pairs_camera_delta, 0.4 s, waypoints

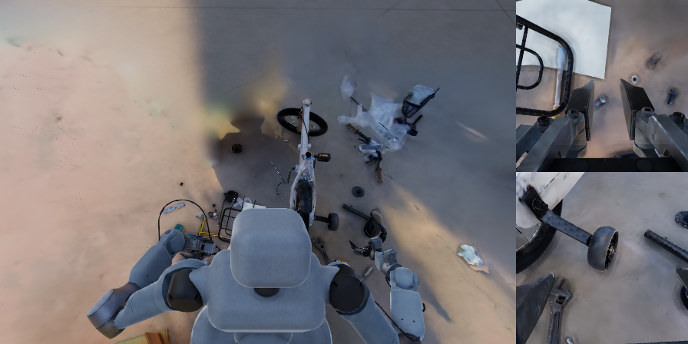R 485 316 1369, -27 -36 89, 94 -27 18, 101. L -205 397 1434, 53 35 77, -14 93 -33, 22. Camera 1565, 1 -51 -86

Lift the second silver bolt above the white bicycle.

L: position x=-1 y=+19 z=+19 rotation rx=-4.2 ry=-10.5 rz=+24.6 grip=-1
